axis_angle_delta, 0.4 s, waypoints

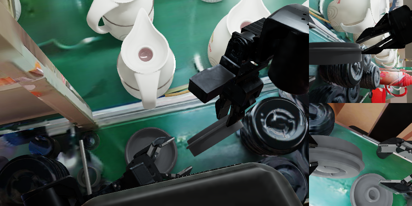R 260 -182 228, -48 16 -86, 82 44 -37, 20. L 200 -59 194, 32 -88 -34, -94 -33 -3, 69. Camera 149 9 938, 24 -5 -97, -20 -98 0

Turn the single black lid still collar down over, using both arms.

right position: 0.0 0.0 0.1; rotation: 0.30 -0.18 0.94 0.1; gripper: 0.0
left position: 1.4 -4.3 -1.7; rotation: 0.12 -0.53 -0.84 0.2; gripper: 7.0
